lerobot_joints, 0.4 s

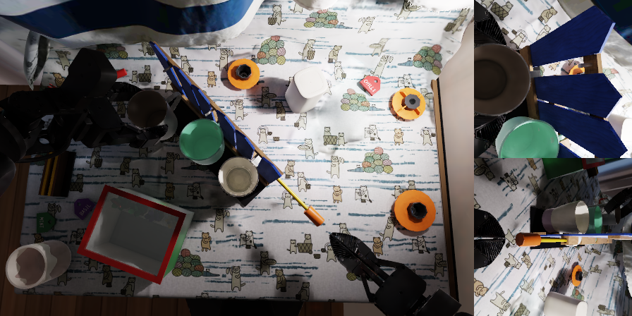R joints 67 -22 -3 -108 5 -26 25, 88 -163 108, 59 61 -53, 71 -70 0, 0. L joints 16 52 -12 -127 18 48 -27, 332 207 129, 34 -47 -82, -81 -59 0, 80. Camera 157 24 691, 15 2 -99, 2 -100 -1
{"right_j1.pos": 66.6, "right_j2.pos": -21.8, "right_j3.pos": -2.7, "right_j4.pos": -107.9, "right_j5.pos": 5.0, "right_j6.pos": -26.3, "right_j7.pos": 24.5, "right_grip.pos": 0, "left_j1.pos": 16.5, "left_j2.pos": 52.4, "left_j3.pos": -12.0, "left_j4.pos": -127.0, "left_j5.pos": 17.7, "left_j6.pos": 47.7, "left_j7.pos": -27.4, "left_grip.pos": 76}

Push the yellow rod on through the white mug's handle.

{"right_j1.pos": 66.6, "right_j2.pos": -21.8, "right_j3.pos": -2.7, "right_j4.pos": -107.9, "right_j5.pos": 5.0, "right_j6.pos": -26.3, "right_j7.pos": 24.5, "right_grip.pos": 0, "left_j1.pos": 14.6, "left_j2.pos": 51.5, "left_j3.pos": -13.3, "left_j4.pos": -125.6, "left_j5.pos": 17.2, "left_j6.pos": 47.0, "left_j7.pos": -27.6, "left_grip.pos": 37}
